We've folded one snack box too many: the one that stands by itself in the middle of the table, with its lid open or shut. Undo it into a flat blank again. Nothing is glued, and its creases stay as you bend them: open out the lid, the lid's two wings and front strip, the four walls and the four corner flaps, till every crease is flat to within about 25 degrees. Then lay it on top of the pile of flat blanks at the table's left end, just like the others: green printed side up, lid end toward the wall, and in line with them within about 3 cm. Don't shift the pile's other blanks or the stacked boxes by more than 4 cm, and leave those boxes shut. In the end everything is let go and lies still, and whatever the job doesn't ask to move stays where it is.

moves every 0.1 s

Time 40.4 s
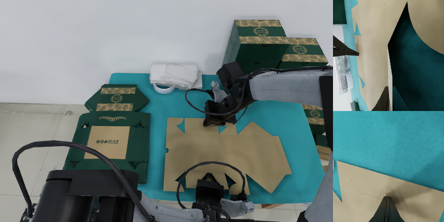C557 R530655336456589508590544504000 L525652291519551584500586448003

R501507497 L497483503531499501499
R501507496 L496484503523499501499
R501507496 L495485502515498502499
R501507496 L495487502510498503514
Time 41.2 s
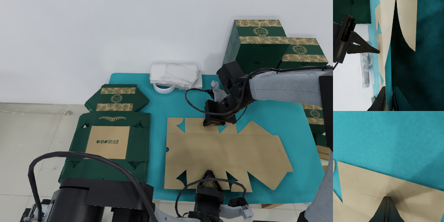C557 R530655336456589508590544504000 L524649293519529594499596471008

R502507496 L499494499503500500500
R502507496 L500496499
R501507496 L500499504
R501507496 L500502509
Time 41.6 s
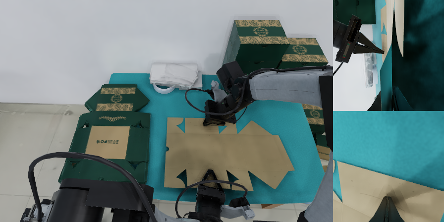C557 R530655336456589508590544504000 L525648293519526595501596473008

R501507496 L498505514
R501507496 L497506517500500504500
R501507496 L495506515499499505500
R502507496 L494507511499500505500
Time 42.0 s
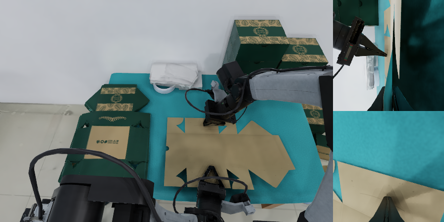C557 R530655336456589508590544504000 L526647295520525595503597474008

R502507496 L496508506498500504500
R501507496 L496508505498500503500
R501507495 L496507505498500502500
R501507496 L497506505
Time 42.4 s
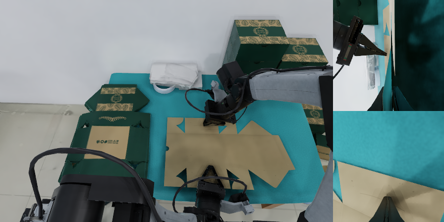C557 R530655336456589508590544504000 L526648296520525595501597475008

R502507496 L497506505
R502507496 L498505503
R501507496 L499504503
R501507495 L499503504
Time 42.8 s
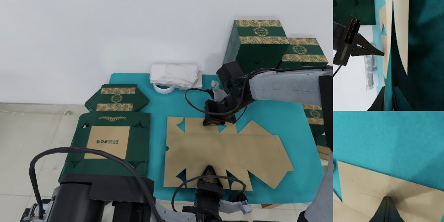C557 R529655336456589509590544504000 L525649296520526594500596473008

R502507495 L499502503
R502507494 L499501502
R502507494498500498500
R502507494498500498500
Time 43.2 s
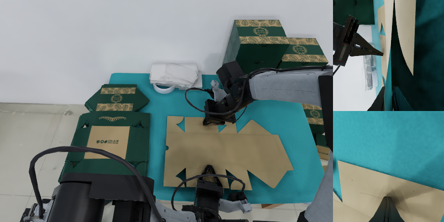C557 R529655337456589509590544505000 L525649296520527594500596473008

R502507493498500498500
R503507493497500498500
R503507493497500498500
R503507493497500498500
R503497493497500498500 L500500500500500500493
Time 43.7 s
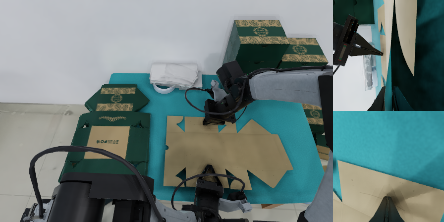C557 R529655337456589509590544505000 L525649297520527594500596473005

R503486493497500498500 L500500500500500500493
R511470491502503492500
R518454493508506486500 L501500498
R534442495515509482500 L501500497
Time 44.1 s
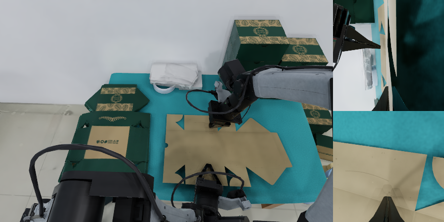C557 R535650333466594508594534501000 L525649298519527594500596473002

R543437495518510481500 L501500496
R554448492517509484500 L501500496
R559461490514508487500 L501500496
R565469489512506489500 L501500497
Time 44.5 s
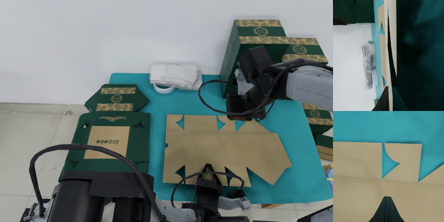C557 R547636330480595523598521498000 L525649298519527594500596473002

R567471488511504490500 L501500498
R568472488512501491500
R569474487512500491500
R571478486511499491500 L500487499499500499499
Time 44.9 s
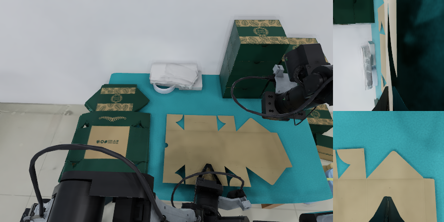C557 R573629327492593535599511492000 L524649298519527594499596473002

R571480486510497491500 L500474500498499498499
R566484487509496492500 L500449502495498493499
R559487489509495493500 L505422503492497485499
R542490492508493495500 L503406506487495474499
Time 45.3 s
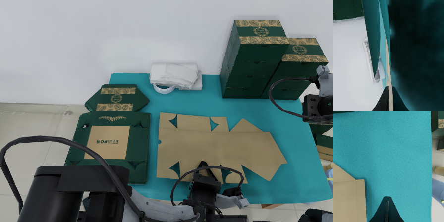C557 R598626324503591540599502488000 L520639298515532593491595469002

R530490495508493497500 L498403509483493468499
R512490497507493499500 L487412514480491467499
R501492498505494500500 L482419515478491466500
R494493499504496501500 L483426514476491466500
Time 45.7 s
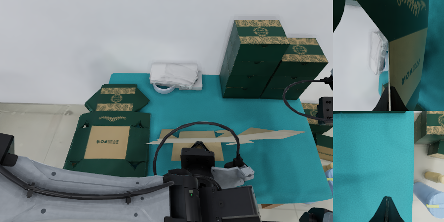C557 R605626323504590543600500492000 L513614301515546587514587452002

R494492499504497502500 L485429514475491466500
R495493499504498502500 L487434513475491466500
R495493499504499502500 L486439512475491466500
R496493498504500501500 L484446511474491467500
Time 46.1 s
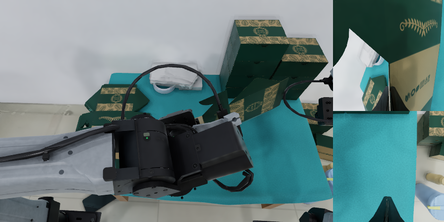C557 R604625323502590544600501494000 L508598306519560578537569438002

R498493499503500501500 L481450510474492467499
R487496500501500502500 L478455509475492468499
R475499500500499503500 L475457508475493468499
R454500498499498506500 L472460508475493468499
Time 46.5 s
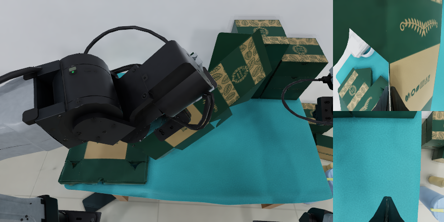C557 R599623323499588547600502497000 L498587313527574562561536430002

R437501496498498509500 L471462507475494468499
R430502494497499510500 L470467505476495469499
R431502492495501510500 L471471503477496469499
R435503491495502510500 L470479503477497469499
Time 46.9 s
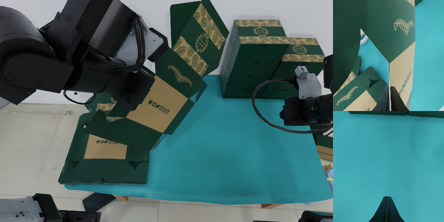C557 R575623323485588546599513507000 L484582320539579547576502435002

R437503492495503510500 L470485504477498468499
R440503492497499507500 L469495503477499469499
R440502494500494505500 L470502502477501470499
R442505494503488501500 L472506498477502470499
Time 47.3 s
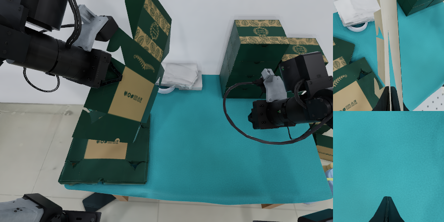C557 R552622321472586544596522517000 L469584327554577534580466451002

R443508493505483498500 L473505497480503470499
R444513492506479496500 L474511493481502469499
R445516491507477494500 L473515492482502469499
R446518490508476493500 L473521489483501469499
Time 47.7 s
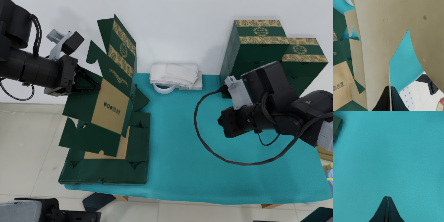C557 R532624320460581543588521543000 L455593326570570517571435473002

R446519490509474492500 L472525491487500469499
R448521490509473492500 L475527495490499471499
R449522490510473492500 L476527499494498474499
R452520490510474493500 L479527503498498478499
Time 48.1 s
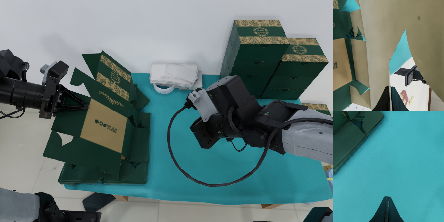C557 R513629318450578538572512569000 L444607324585553507553415497002

R454518490510475493500 L479528505502498482499
R463513493508480494500 L482529506503498485499
R469508497508483496500 L484530506502497487499
R478499501507489498500 L491517505504497491499
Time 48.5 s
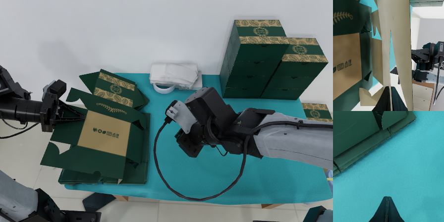C557 R504634315448579533558504582000 L438619324591542505542409505002

R484497501504493499500 L496503505506498494499
R488496501503496500500 L498493507508498497499
R490497501 L498492507507497497499
R490497501 L498492507506497497499
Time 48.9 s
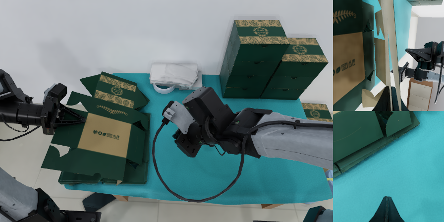C557 R503634316446578533554502584000 L437622324592540504540408504002

R491498501 L499492507506497497499
R492498501 L499493506505497497499
R496498501 L499494505503498498499
R498499501 L499496503
